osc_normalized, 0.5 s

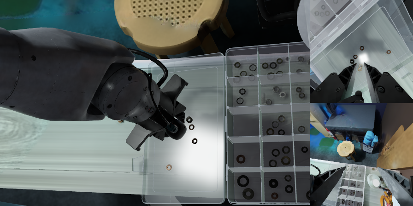R 454 -191 297, 54 11 -83, 15 -99 -4, 82. L 357 51 25, 0 -16 -99, -82 57 -9, 19. Camera 152 -187 866, 27 31 -91, 9 -95 -29

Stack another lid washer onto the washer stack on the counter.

[0.000, 0.000, 0.000, 0.000, 0.000, 0.000, -0.98, -0.001, -0.007, -0.003, -0.002, 0.001, -0.005, 0.88]
